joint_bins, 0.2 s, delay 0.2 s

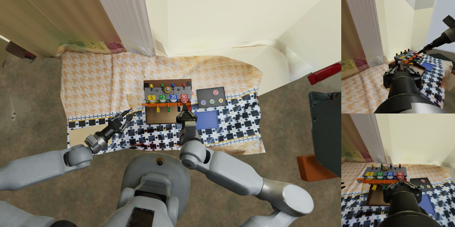R joints -3 44 -58 122 104 -15 65, 513 -81 181, 71 16 -68, 21 -98 -1, 0. L joints -29 -10 119 -127 -64 -20 -24, 435 157 190, 78 -52 -35, -55 -83 0, 23. Camera 364 -40 1082, 10 2 -99, 18 -98 0

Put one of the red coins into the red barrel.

128 129 128 127 128 128 128 0 128 128 128 128 128 128 128 56
